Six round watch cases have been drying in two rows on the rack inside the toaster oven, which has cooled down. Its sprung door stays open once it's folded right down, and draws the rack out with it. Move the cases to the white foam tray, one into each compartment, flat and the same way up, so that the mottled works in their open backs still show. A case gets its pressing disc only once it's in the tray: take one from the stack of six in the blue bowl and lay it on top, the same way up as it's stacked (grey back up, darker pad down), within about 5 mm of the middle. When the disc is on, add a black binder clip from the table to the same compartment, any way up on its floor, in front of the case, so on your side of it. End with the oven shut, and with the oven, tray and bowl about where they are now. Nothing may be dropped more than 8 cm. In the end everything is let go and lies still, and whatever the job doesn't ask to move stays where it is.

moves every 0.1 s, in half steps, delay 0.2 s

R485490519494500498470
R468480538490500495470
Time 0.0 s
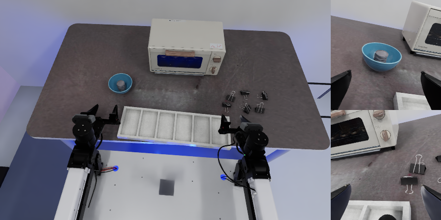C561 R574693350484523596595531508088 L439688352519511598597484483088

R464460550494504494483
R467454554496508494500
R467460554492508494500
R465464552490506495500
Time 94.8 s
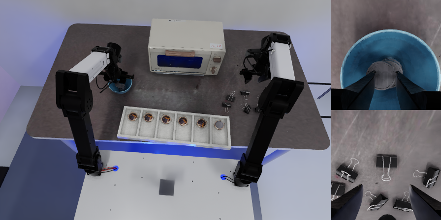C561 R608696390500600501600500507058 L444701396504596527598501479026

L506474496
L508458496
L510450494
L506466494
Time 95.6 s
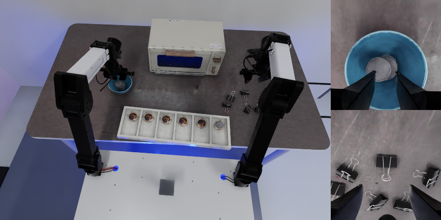C561 R608696390500600501600500507058 L445694395505596526597501477026

L500494498
L500494500
L502496500
hold
hold
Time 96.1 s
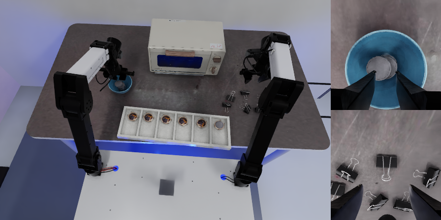C561 R608696390500600501600500507058 L445694395505596526598501478026

hold
hold
L498502500500516500524
L496504500500530500524
L496506502500542500513
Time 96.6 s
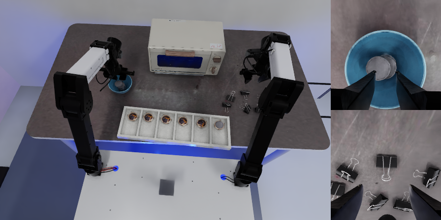C561 R608696390500600501600500507058 L445694395505596526597502476036

L498506502500546500500
L498508502500548500500
L498508502500548500500
L498508502500548500500
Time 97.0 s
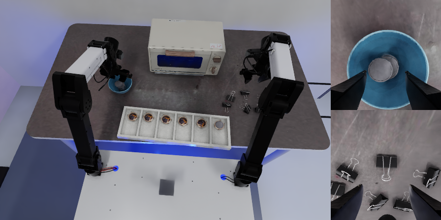C561 R608696390500600501600500507058 L444694396511596524588502452049

L498510500498548500500
L498510500498548500500
L500510500498548500500
L500508500500548498500
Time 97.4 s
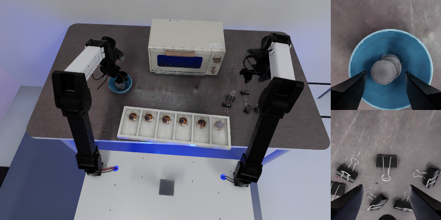C561 R608696390500600501600500507058 L442695397517596520571502430049

L500510500500548498500
L498516500498544498500
L500522498498542498500
L502516496498526498500
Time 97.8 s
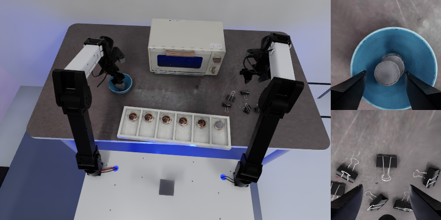C561 R608696390500600501600500507058 L441697398522596515549503413049

L504514498498514498500
L504516498498506498500
L504520498
L504522498
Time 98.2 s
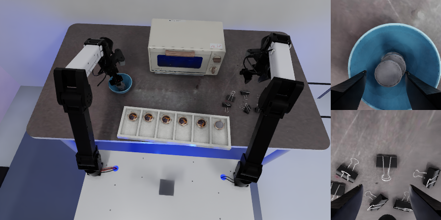C561 R608696390500600501600500507058 L441699398523597512539502408049

L504524498500504496500
L504518498
L504510500
L504506500
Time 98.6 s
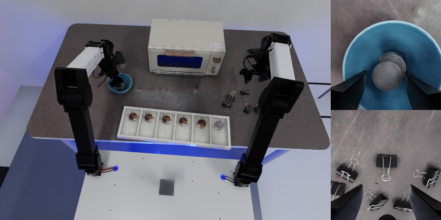C561 R608696390500600501600500507058 L441702398523597512538502408049

L504506498
L504506498
L504506498
L502504498
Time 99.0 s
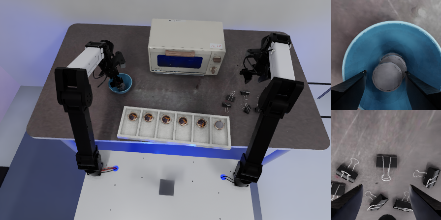C561 R608696390500600501600500507058 L441702398524596512538502408049

hold
hold
hold
L500502498498500500476
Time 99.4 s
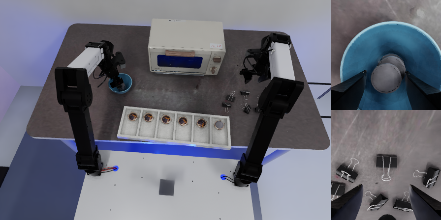C561 R608696390500600501600500507058 L441702398525596512538501407049

L500502500498500500476
L500500500500500500487
L500498502500500502489
L500498500500500502489
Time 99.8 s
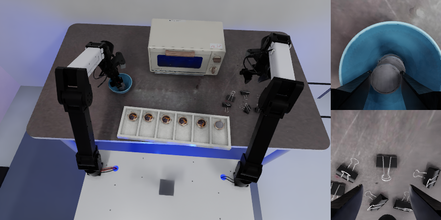C561 R608696390500600501600500507058 L441703398525596511538501407037

L500498500500500500489
L498482500
L498464500
L500452500
L500450498
L500468496
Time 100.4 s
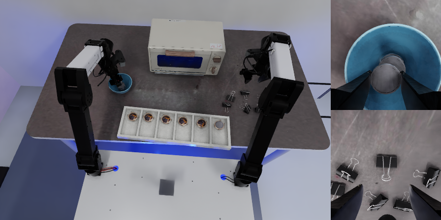C561 R608696390500600501600500507058 L441698399525596511538501407037

L500486494
L500496496
L500496498
L500496500
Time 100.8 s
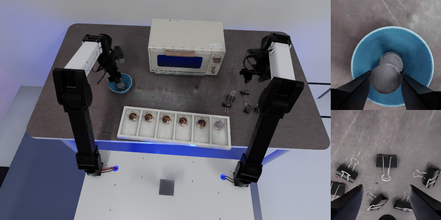C561 R608696390500600501600500507058 L441694398525596511538501407037

L500496500
L500496500
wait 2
L510498499
L536500500
L576500498500500502490
L616500492498500504490
L645504481
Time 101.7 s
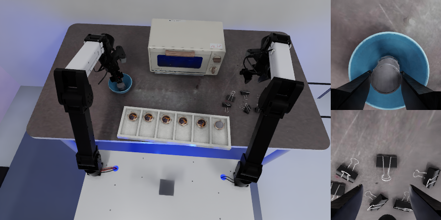C561 R608696390500600501600500507058 L448693398525596511536501407037

L666508464496496504490
L682506447498494504490
L689506426498494502490
L687506404500492502490
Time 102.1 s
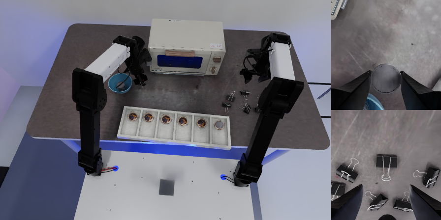C561 R608696390500600501600500507058 L480693391523597509534501406037

L677506387500492500490
L662506376500492500490
L642506373502492498490
L616506376502490498490
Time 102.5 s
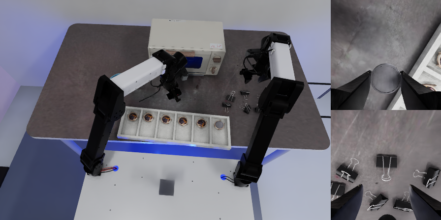C561 R608696390500600501600500507058 L515693369523597509533501405037

L591504393502490498490
L566504421502492498490
L538506454502492500490
L513506487502494502490
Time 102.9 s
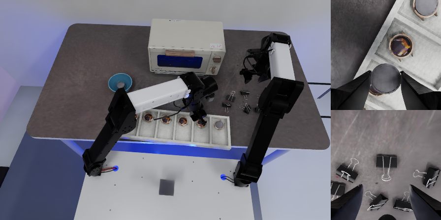C561 R608696390500600501600500507058 L535693346525596509533500406037

L502506506504494502490
L498506508
L500508506
L500506504
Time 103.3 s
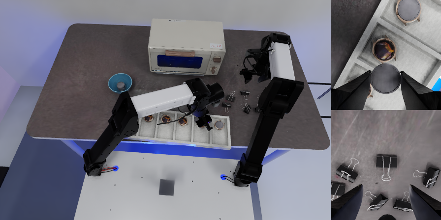C561 R608696390500600501600500507058 L536693343525596510535500407037

L500506506
L500504504
L502502502
hold
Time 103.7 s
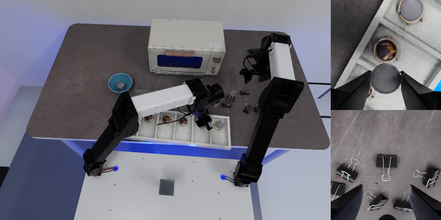C561 R608696390500600501600500507058 L536693344524596511536501407037

hold
hold
hold
L518516509
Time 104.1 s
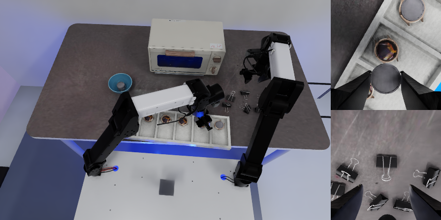C561 R608696390500600501600500507058 L536694344524596511537502407037

L537532516
L533550514
L520554509
L510542505
L504536502
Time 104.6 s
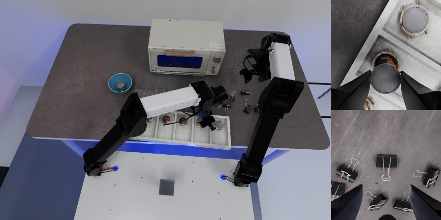C561 R608696390500600501600500507058 L542701347524596511537502407037

L500520500
L500510500
L500504500498500500514
L498502500498500500512
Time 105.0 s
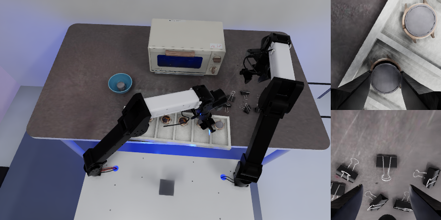C561 R608696390500600501600500507058 L543706347524596511537502407037

L498478500498500500509
L498452500
L498434498
L494432496
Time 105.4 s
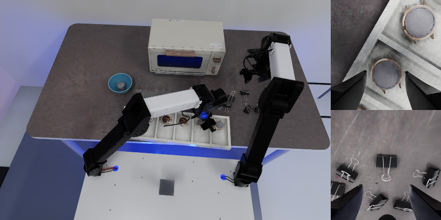C561 R608696390500600501600500507058 L543702347525596512537502407049

L492462494
L490492495
L492506496
L496504498
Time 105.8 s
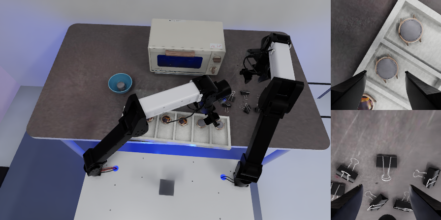C561 R608696390500600501600500507058 L543693347525596512537502407049

L498504498
L498504498
hold
hold
hold
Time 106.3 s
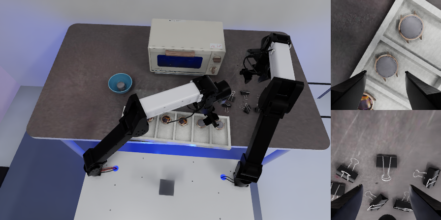C561 R608696390500600501600500507058 L543693347524596511537501407049

L493500510
L470500540502500504500
L438500581502498506500
L402494617504496508500
L369494637503498510500
L341496640501498512500
